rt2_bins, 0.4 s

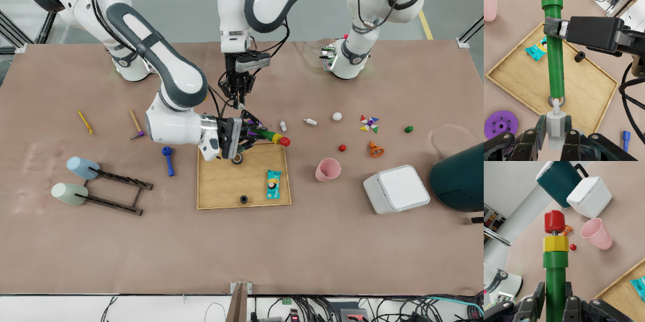R 488 82 262, -19 86 -48, 74 -20 -65, 24. L 378 2 266, 55 1 -84, 56 -75 35, 21. Camera 829 28 933, -34 -2 -94, 0 100 -2

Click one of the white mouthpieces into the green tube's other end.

0 128 128 128 128 128 128 254 127 116 97 126 118 132 254
